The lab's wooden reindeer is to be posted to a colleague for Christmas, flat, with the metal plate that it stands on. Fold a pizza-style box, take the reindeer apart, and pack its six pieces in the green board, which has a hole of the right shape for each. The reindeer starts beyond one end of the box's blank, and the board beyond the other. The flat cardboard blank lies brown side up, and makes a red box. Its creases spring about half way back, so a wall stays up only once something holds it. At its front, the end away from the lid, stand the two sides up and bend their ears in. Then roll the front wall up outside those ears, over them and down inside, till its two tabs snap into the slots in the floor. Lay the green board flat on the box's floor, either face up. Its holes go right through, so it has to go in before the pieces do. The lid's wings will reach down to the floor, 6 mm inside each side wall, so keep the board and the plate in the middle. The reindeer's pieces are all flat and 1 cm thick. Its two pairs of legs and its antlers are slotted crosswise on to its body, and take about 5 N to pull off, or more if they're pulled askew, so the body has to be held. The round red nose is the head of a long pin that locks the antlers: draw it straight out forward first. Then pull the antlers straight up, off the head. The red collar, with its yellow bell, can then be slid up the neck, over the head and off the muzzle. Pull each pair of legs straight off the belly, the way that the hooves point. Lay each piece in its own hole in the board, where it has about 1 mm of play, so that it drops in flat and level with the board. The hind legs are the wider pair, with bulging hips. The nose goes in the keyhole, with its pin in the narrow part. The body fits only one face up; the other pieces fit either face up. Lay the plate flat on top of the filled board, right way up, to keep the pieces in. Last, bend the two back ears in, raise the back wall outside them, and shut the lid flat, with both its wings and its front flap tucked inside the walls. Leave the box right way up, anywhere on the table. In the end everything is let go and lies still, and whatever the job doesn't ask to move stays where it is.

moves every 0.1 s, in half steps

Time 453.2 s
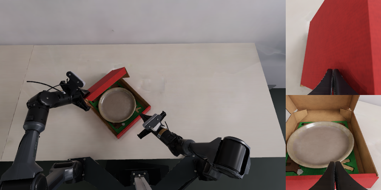C568 R504714311437542566573501569000 L445687329538580547573506432000

R520580459486500485500 L509506494504494503500
R516570466490500488500 L507504497504496503500
R507560485494500491500 L509508496504496503500
R498554502497500495500 L514512492504496503500
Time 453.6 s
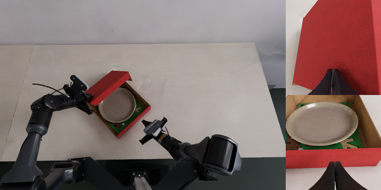C568 R506724306440549563573501568000 L448690326538581544572504431000

R488554510 L518516489502498502500
R479552515 L519516487502498502500
R481532515 L521518485499498504500
R488516510 L523520484499498504500
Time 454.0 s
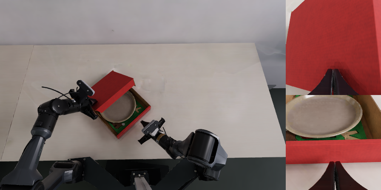C568 R504731307440550563572501569000 L453695321538584539570501429000

R493508507 L526526480497498504500
R495506505 L526528480498498502500
R495506505 L528536479498500502500
R497506506 L530544479496500501500
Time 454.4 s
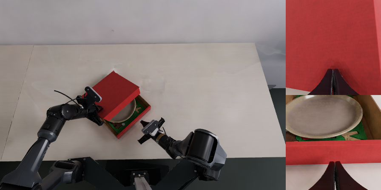C568 R504731307440549563572501569000 L458701314538586533568497427000

R497506506 L530550481496500501500
R497506504 L529554485494500501500
R495506503 L524558492494500501500
R495506503 L521560496494498501500
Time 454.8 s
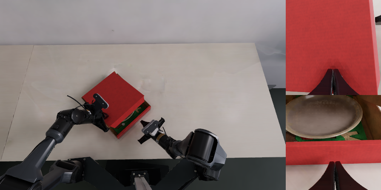C568 R504731308440549563572501569000 L463711309538589524566492425000

R495506503 L516556501498498500500
R495506503 L513550504500498500500
R495506503 L508542510
R497506504 L506536513506496501500
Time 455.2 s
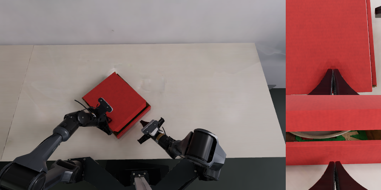C568 R504732308440550563572501569000 L466720306538590520566488425000

R500504502 L503532517506496501500
L501532516506496501500
L501532516508498501500
L500532514508498501500
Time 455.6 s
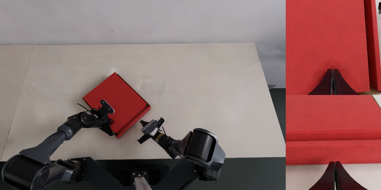C568 R504732308440550563572501569000 L467725306539590519565488425000

L499520516508496501500
L494518513506496503500
L490518508503496505500
L488516508501496504500
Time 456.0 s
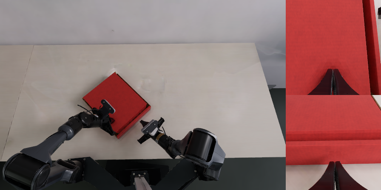C568 R504732308440550563572501569000 L468725307541589522565488425000

L487494506501496506500
L487470506501496506500
L479452525501490506500
L475436546503486505500
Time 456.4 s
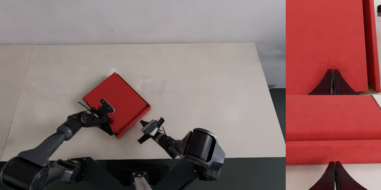C568 R504732308440550563572501569000 L467722307538591520566489426000

L467450573508478503500
L456470588507472505500
L453486595507470505500
L462492577505476505500
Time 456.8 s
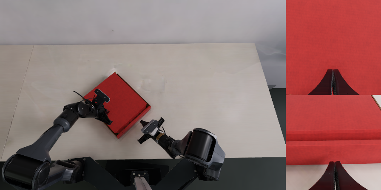C568 R504732308440550563572501569000 L461718318533591524575490435000

L462494577505476505500
L459494582505474505500
L453494595505470505500
L462494577508476503500
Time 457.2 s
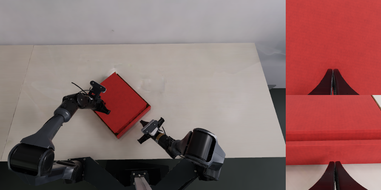C568 R504732308440550563572501569000 L456718328527592527583491445000

L462492577507476505500
L459492582507474505500
L450492597507470505500
L460492576508476503500
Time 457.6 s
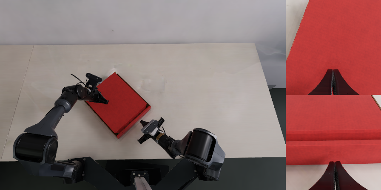C568 R504732308440550563572501569000 L450718339521593530589494455000

L460492576505476505500
L457490582505474505500
L452490589507470505500
L458490574507476505500
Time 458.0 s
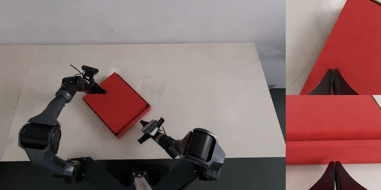C568 R504732308440550563572501569000 L445718350515594531594496467000

L464492567508478503500
L467490561508482503500
L469490558508484503500
L472490552508486503500
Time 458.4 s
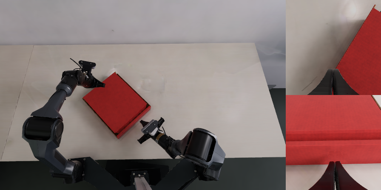C568 R504732308440550563572501569000 L441719357511594532597498475000

L476490544508488503500
L479490539508488501500
L479488537508490501500
L480488535508490501500
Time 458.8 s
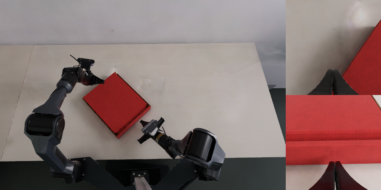C568 R504732308440550563572501569000 L439719360509594532598498480000

L480488535508492503500
L482488535508492503500
L484488532508492501500
L486488524508494501500
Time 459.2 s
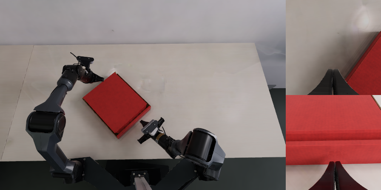C568 R504732308440550563572501569000 L438719363507594532598499482000

L488488520508496501500
L488488520508496501500
L490488521508496501500
L490488521508498499500
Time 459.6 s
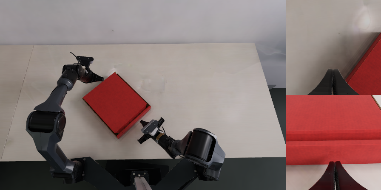C568 R504732308440550563572501569000 L438719363506595532599499483000

L491488519508498499500
L491488519510498502500
L493488519510498502500
L493488519508498501500
L493488519508498499500
L493488519510498500500
L493488519510498502500
L493488519510498502500
R492500513 L495510519510498502500
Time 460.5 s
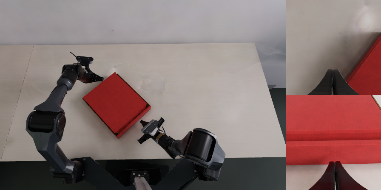C568 R503732308440549563572501569000 L438719363506595532599499483000

R483500527 L496530522510498500500
R486500522 L496548522510500500500
R492506509 L496556522510500502500
R500508498 L505542515510500500500
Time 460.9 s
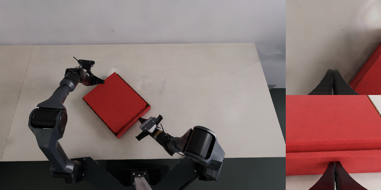C568 R501731311439548563573502568000 L437728363506595531599499484000

R500506498 L512526510510498500500
R500504498 L520506504510500500500
R500506498 L522496502512498500500
R495504503 L523492498512498500500
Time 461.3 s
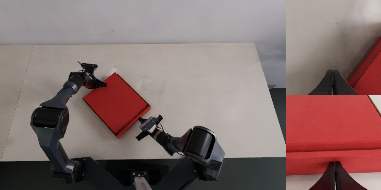C568 R501731311439549563573502568000 L440732360506595531599500483000

R493504507 L523488496512498500500
R488504510 L526488490510500500500
R486500512 L528492489506500499500
R485498514 L529496487
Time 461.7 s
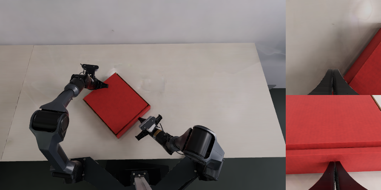C568 R501733312440551562573502569000 L442730359505593535599501484000

R486496512 L524500488
R486492512 L524502488
R483490513 L525504486
R481490515 L527506483
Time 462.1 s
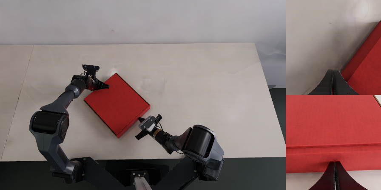C568 R501733312441552562573501568000 L443729358504593536599501485000

R481490515 L530506481
R481488515 L528508481
R481486513 L526510482
R481484513505500505500 L524512482
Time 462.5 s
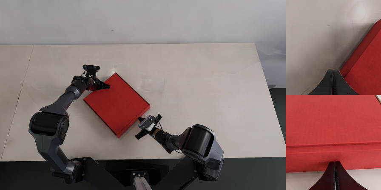C568 R501734313441553562573501568000 L444728358504592539599502485000

R482484511505500505500 L523514484
R482484511505500505500 L523514484
R482484511505500505500 L523514484
R482484511505500505500 L524514482
R482484511505500505500 L524514482
R482484511505500505500 L521514483
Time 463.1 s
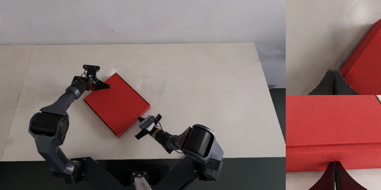C568 R501734313441553562573501568000 L444728358504592539599502485000

R482484511505500505500 L521514483494502497500
R482484511505500505500 L521516483494504497500
R482484511505500505500 L521516483494504497500
R482484511505500505500 L519514483494502497500
R482484511505500505500 L519516483
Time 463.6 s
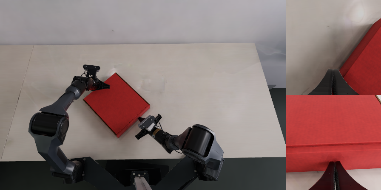C568 R501734313441553562573501568000 L444728358505592539599502485000

R482484511505500505500 L519516483
R482484511505500505500 L519516483
R482484511505500505500 L519516483
R482484511505500505500 L519516483
R496484499505500505500 L507516497
R509484485505500505500 L492514511
R519484473505500505500 L480514523
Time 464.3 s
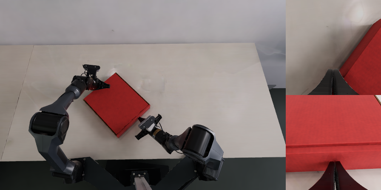C568 R501733312441551562573501569000 L444728359506592538599500484000

R531486463 L468514533
R535474464502500502514 L458500539
R532458469500500502508 L453484545
R522440478500502500526 L460454542506500501514
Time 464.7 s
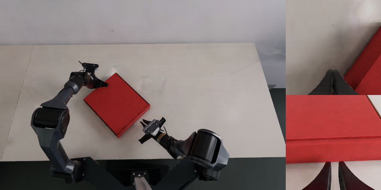C568 R505728307439548563573502569014 L441731361507595531598499483002

R520440479498500498521 L467426539510498502514
R517464485499500496512 L476424532510498502526
R514488488497498493500 L479432529512498502517
R510502490497498493500 L479442527512498502508
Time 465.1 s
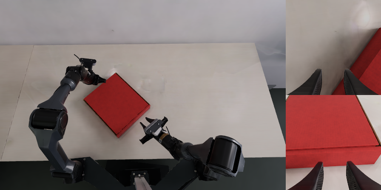C568 R506722306440548563573502568030 L440724363507595530598498482029

R508504489 L479452525512498502500
R506502491 L477454524512496502500
R505502493 L477454526514496502500
R506502491 L477452528514496500500
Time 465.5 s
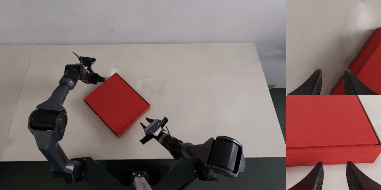C568 R507722306440549563573501568030 L440721363507595530598498482029

R506500491 L479454529514496500500
R505500493 L479462527514496500500
R505502493 L479466525512496502500
R505502493 L479470525512498502500
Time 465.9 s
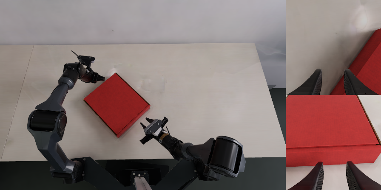C568 R507722306440549563573501568030 L439719363507595530598498482029

R505502493 L479470525512496502500
R505502493 L481472525514496502500
R505502493 L479472525514496502500
R505502493 L481472525514496500500
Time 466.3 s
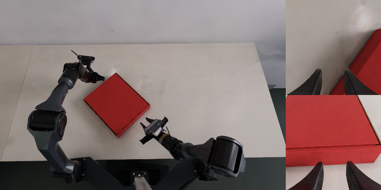C568 R507722306440549563573501568030 L439719363507595530598498482029

R505502493 L481472525514498500500
R505502493 L481474525514498500500
R503502494 L481474525514496502500
R503502496 L481474525514496500500
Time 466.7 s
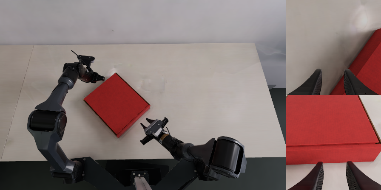C568 R507722306440550563573501569030 L439719363507595530598499482029

L481474525514496500500
L481474525514498500500
R500500500 L500500500500500500500
hold
L495496503
L492492511
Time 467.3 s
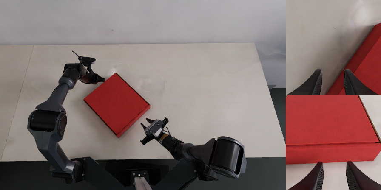C568 R507722305440550563573501569030 L440720361507596527598498481029

L489490516508498499500
L486482524512496500500
L477468539518496501500
L472462546522494502500
L474462544522494502500
L477466539520496502500
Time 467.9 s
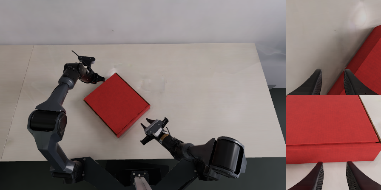C568 R507722305440550563573501569030 L440719362507596528598498482029

L478468535518496501500
L478470533516496501500
L480470533516496501500
L480468533516496501500
L480470533516496501500
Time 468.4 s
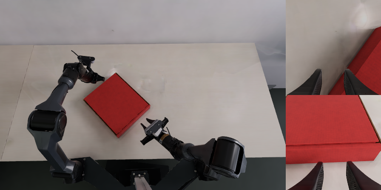C568 R507722305440550563573501569030 L439719362507595529598498482029

L480470531516496501500
L480472531516496501500
L480472531516496501500
L480472531516496501500
L480472531516496501500
L480472531516498501500
L485474526514498502500
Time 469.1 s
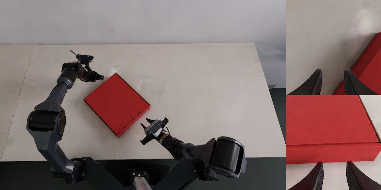C568 R507722305440550563573501569030 L438718364507594532599499483029

L491480517510500502500
L494486511506500501500
L494488509
L494488511
L494488509
L494490509
L494490509
L494490509
L494490509
L494490509
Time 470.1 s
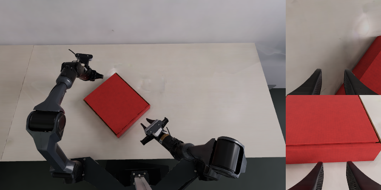C568 R507722305440550563573501569030 L438716365507594534599499484029

L495492507
L495492507
L495492507
L495492507
L495492507
L495492507
L495492507
L495492507
L497494504
hold
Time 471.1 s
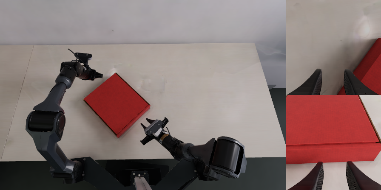C568 R507722305440550563573501569030 L437716366506593535599499484029

hold
hold
hold
hold
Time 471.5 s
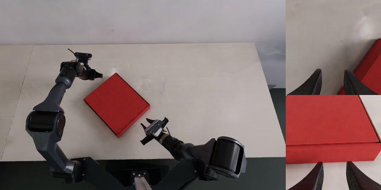C568 R507722305440550563573501569030 L437715366506593535599499484029

hold
hold
hold
hold
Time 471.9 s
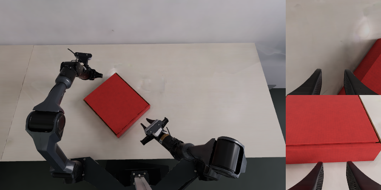C568 R507722305440550563573501569030 L437715366506593535599499484029

done
